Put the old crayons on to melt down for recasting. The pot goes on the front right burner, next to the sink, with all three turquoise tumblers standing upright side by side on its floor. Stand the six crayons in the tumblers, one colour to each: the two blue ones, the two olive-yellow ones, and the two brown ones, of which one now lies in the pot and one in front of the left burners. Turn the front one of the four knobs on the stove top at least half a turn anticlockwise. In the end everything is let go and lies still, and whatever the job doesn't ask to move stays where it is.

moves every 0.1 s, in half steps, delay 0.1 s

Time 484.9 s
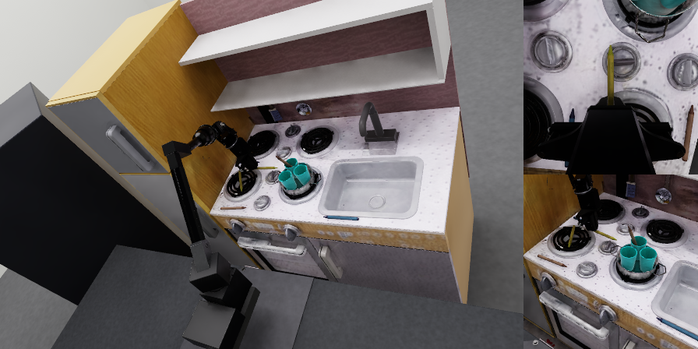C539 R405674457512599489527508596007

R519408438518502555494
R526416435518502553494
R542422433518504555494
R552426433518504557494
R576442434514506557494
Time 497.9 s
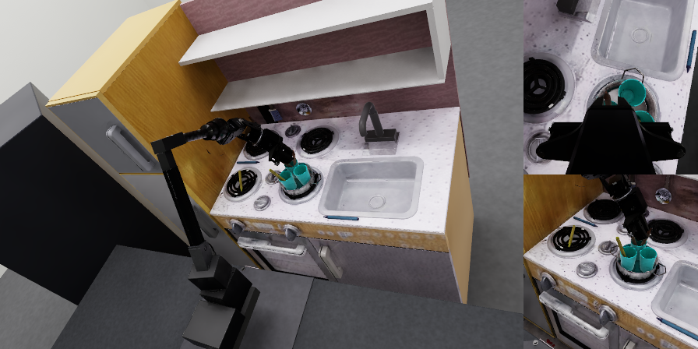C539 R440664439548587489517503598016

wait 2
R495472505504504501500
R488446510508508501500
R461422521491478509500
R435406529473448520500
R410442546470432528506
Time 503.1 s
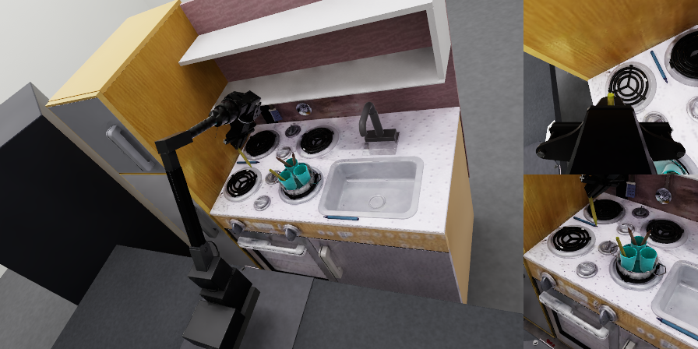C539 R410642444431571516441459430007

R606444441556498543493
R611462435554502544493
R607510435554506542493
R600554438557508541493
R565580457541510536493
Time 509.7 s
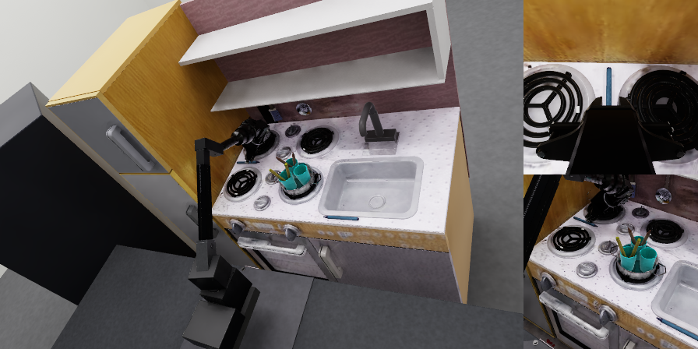C539 R401680471441575530458503409019

R500526498
R500516498
R502510498498500500481
R503512496498500500481
R501508496498500500493
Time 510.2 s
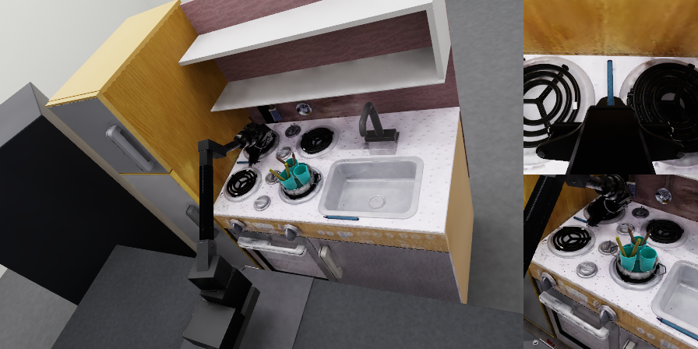C539 R402683471441575530458503409007

R501506496498500500494
R501506496498500500494
R505478495500498500494
R512450490502498502494
R530412476502500500494
R547384458500502500494
R566368451471516490494
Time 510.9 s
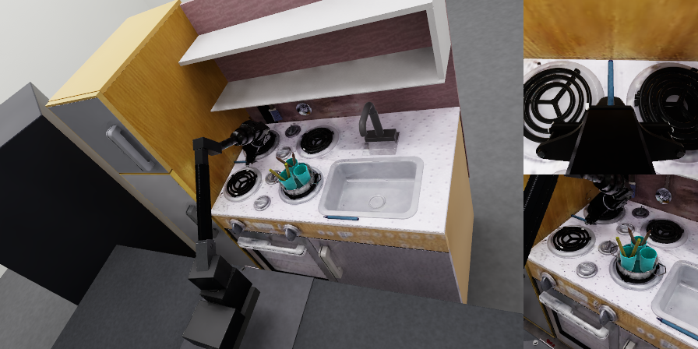C539 R402677467440575527459500409007

R584368448444532482494
R578382451441536475494
R568398451442534469494
R562410450442534465494
R560418450445536462494
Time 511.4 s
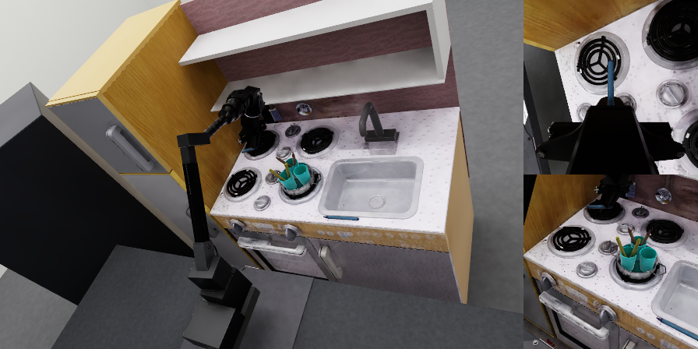C539 R417653451460591492434465433007

R560430446446536456494
R565442443446536452494
R568444433451536448494
R571438428456534443494
R578478424465530448494
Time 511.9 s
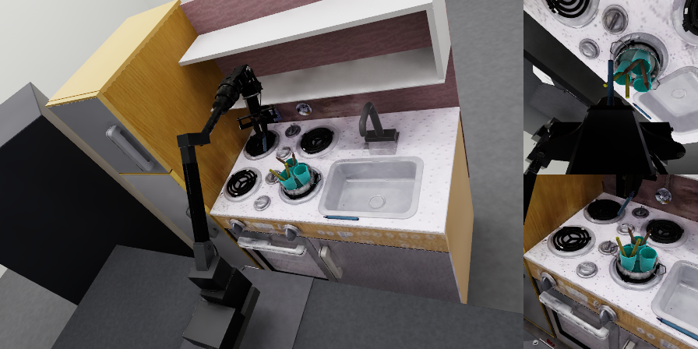C539 R432638437493588453406479474007

R579516427476524454494
R556554448486514474494
R528576472493508495494
R514554488496504499494
R507532491
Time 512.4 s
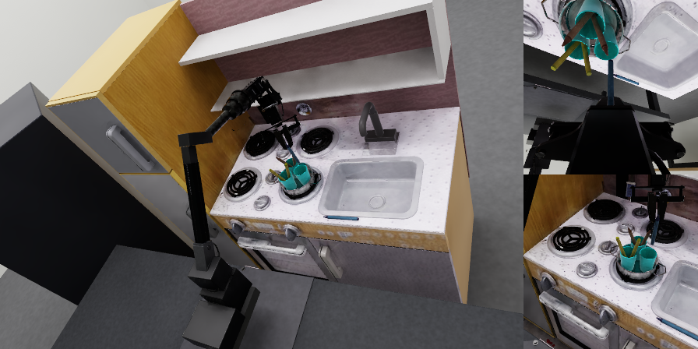C539 R445647427509581441401502488007

R505514495
R505502495
R505498495
R505498495
R505498495
R505498495
R503498496
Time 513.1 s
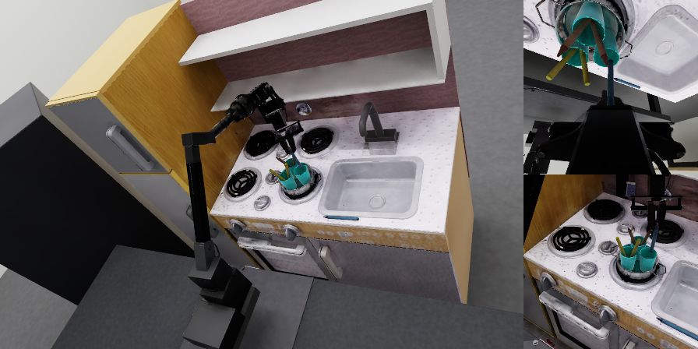C539 R445650427509580440401502488007

R503498496
hold
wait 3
R493516505501502496494
R488532510501502494494
R489524508
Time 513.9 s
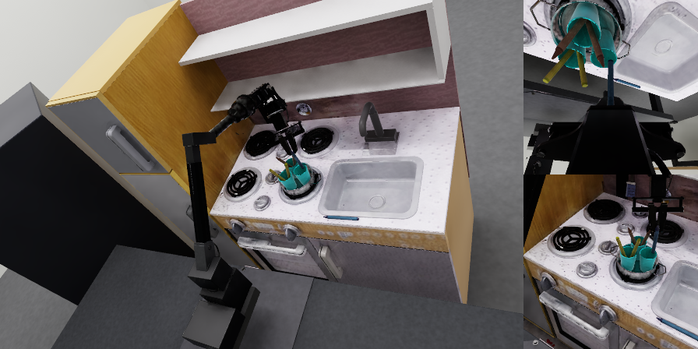C539 R445651427509580441400504491007

R491528505
R495532505
R495528505
R495526503498496502494
R495522503
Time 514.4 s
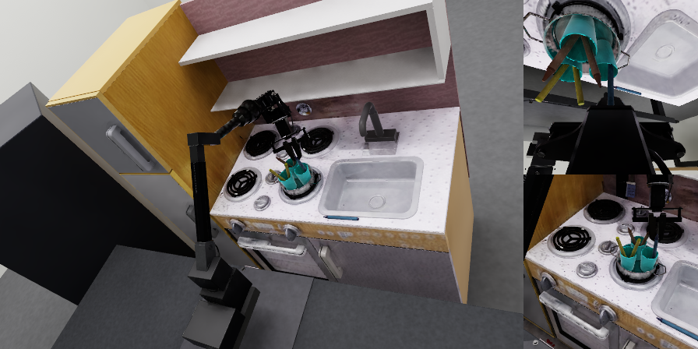C539 R446657427509580440400505492007

R495520503
R495520503
R495518503
R493518503498496502494
R493518503
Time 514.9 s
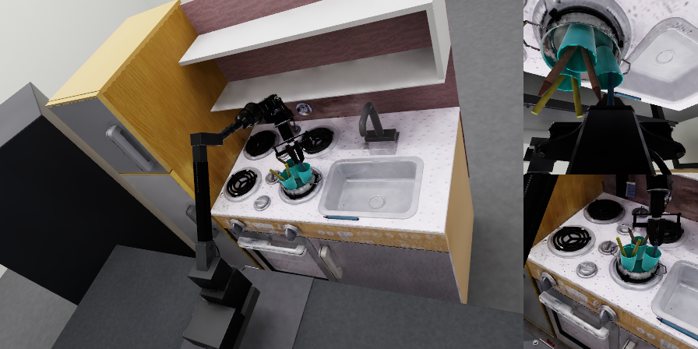C539 R446661427509580440400505491007

R493514503498496502514
R495508503498496502510
R495506503500496500506
R495504503
R493502503
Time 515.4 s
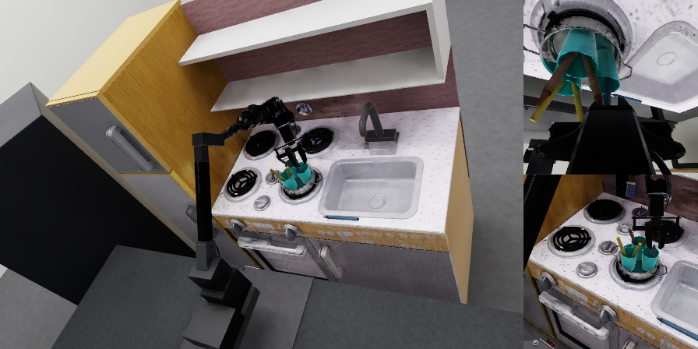C539 R446662427509579440401504491016

R493502503
R495502503
hold
hold
hold
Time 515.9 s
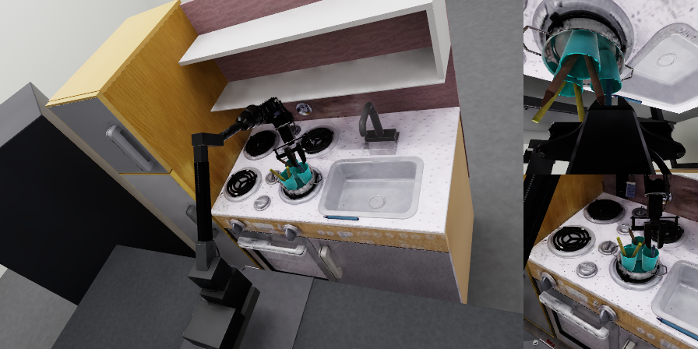C539 R445663427510579440401504490016

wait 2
R501474510502502498500
R501448520505502495500
R511428510513524496500
R519420497522546499500
R534448462529566498506
R550482433531578496506
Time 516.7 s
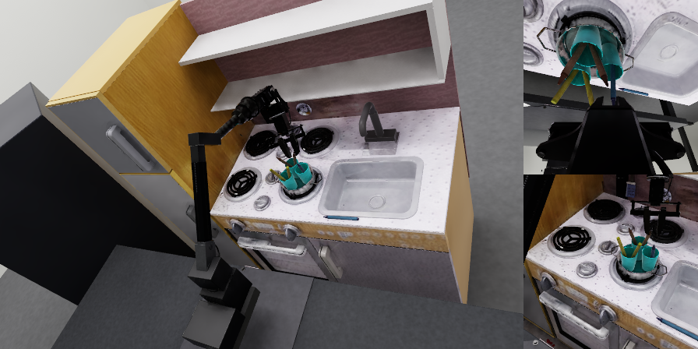C539 R444653429501584445400506507017

R555504417524584501500
R550512418517586507500
R547512428515586510500
R543512429512586512500
R541524429506586517500
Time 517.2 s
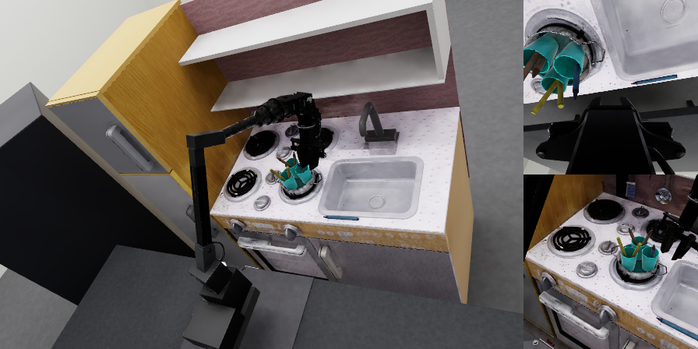C539 R453657416467590472428496570022

R539532429501586522500
R540536431498584526500
R539538429496584530500
R537542429491580537500
R539542429490578541500
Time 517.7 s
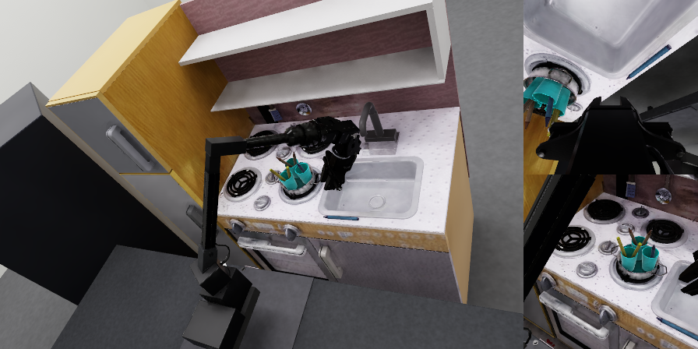C539 R461664404441581505491488599022

R534548432490568541500
R530552436490558541500
R520540458494540529500
R512528475498524516500
R507510491501510508500
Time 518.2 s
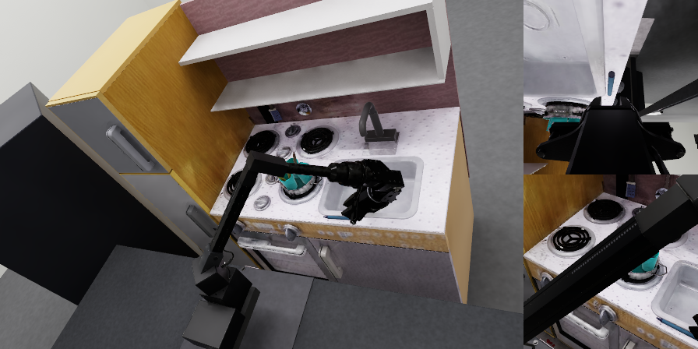C539 R467675392428563528537501593022

R507498497501504504500
R504496499
R502496500
R502496500
R502496498
R502496498
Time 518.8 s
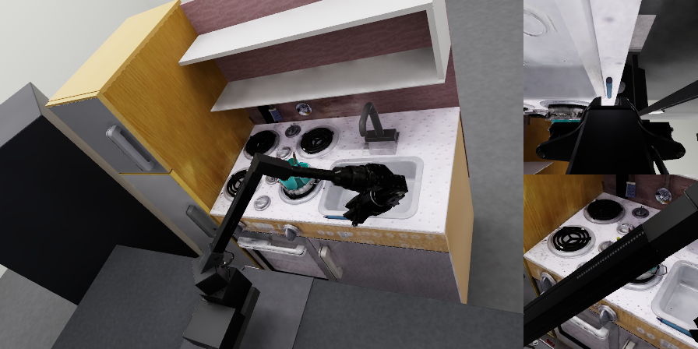C539 R467676392427561530539502592022

hold
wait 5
R502512500498502498500
R504524503
R502528502
R500534500498504500500
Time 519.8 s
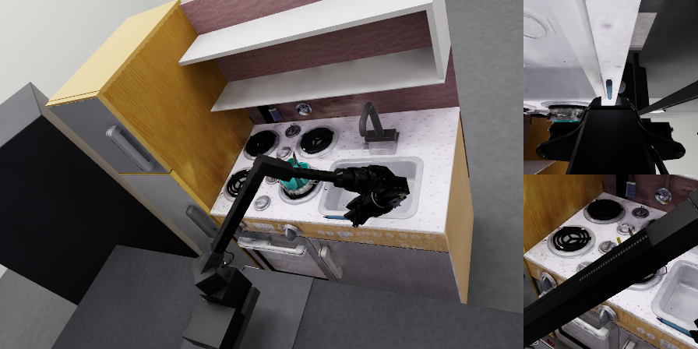C539 R467677392426560531540502592022

R500526500
R502518498
R502510500498500498478
R502508500498500498478
R500508500498500498491
